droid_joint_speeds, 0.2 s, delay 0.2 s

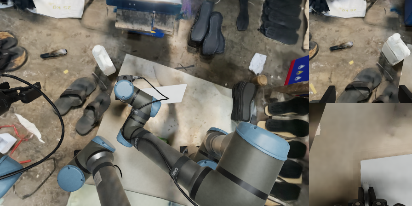R joints -30 -107 -117 -47 92 56, 363 67 46, -1 -1 -100, 7 -100 1, 9. L joints -45 -54 -111 -85 71 41, 375 368 423, 48 0 -87, 0 -100 0, 88. Camera 293 10 949, 4 -10 -99, -1 -100 10

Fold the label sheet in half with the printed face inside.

[0.00, 0.12, 0.05, -0.17, 0.00, 0.00, 1.00, 0.00, 0.00, 0.00, 0.00, 0.00, 0.00, 0.00]
